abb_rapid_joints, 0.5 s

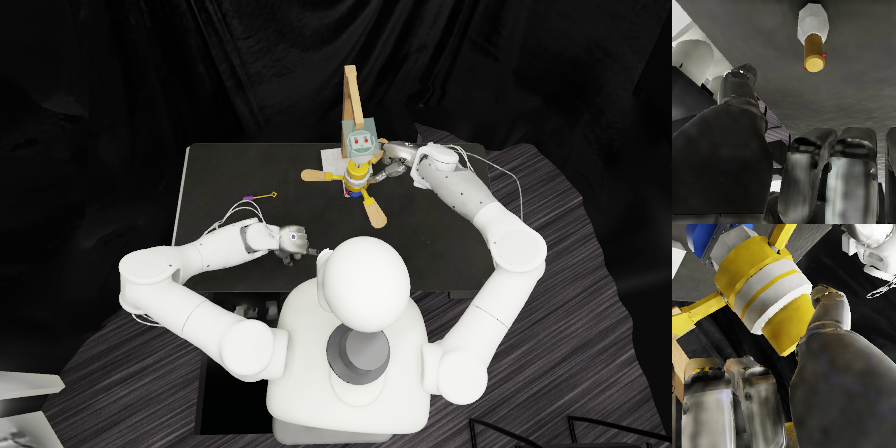R joints 107 -31 -35 70 -45 10 14, 559 -19 287, -20 67 -72, -96 -26 2, 91, tips -55 -50 201, -53 -156 200, -17 -80 100, 3 -81 93, 21 -87 83. L joints 82 -67 -28 109 -134 -13 21, 314 173 95, -1 -10 -99, 39 -92 9, 85, tips -48 57 200, -48 157 199, -13 80 100, 8 81 93, 26 87 83. Camera 1 43 1275, 35 2 -94, 9 -100 1
T_ROB_R: MoveAbsJ [107.1,-30.6,-35.3,70.4,-45.0,9.8,14.2], vmax, fine, tool0;
T_ROB_R: g_MoveTo 90.6;
T_ROB_R: Set_thumb [-55.1,-50.2,201.3];
T_ROB_R: Set_index [-53.2,-155.8,200.1];
T_ROB_R: Set_middle [-17.1,-79.9,99.7];
T_ROB_R: Set_ring [3.0,-81.3,93.4];
T_ROB_R: Set_little [21.4,-86.8,82.8];
T_ROB_L: MoveAbsJ [81.8,-66.8,-27.8,109.0,-134.4,-12.6,21.5], vmax, fine, tool0;
T_ROB_L: g_MoveTo 85.0;
T_ROB_L: Set_thumb [-47.8,56.5,200.2];
T_ROB_L: Set_index [-48.0,156.8,199.4];
T_ROB_L: Set_middle [-12.5,79.8,100.3];
T_ROB_L: Set_ring [7.6,81.1,93.5];
T_ROB_L: Set_little [25.6,87.0,82.5];

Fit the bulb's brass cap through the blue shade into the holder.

T_ROB_R: g_MoveTo 93.9;
T_ROB_R: Set_thumb [-55.1,-50.3,201.3];
T_ROB_L: MoveAbsJ [85.4,-66.9,-31.1,108.6,-136.6,-9.1,21.8], vmax, fine, tool0;
T_ROB_L: g_MoveTo 83.9;
T_ROB_L: Set_thumb [-47.7,56.7,200.2];
T_ROB_L: Set_index [-47.9,156.6,199.5];
T_ROB_L: Set_ring [7.5,81.2,93.4];
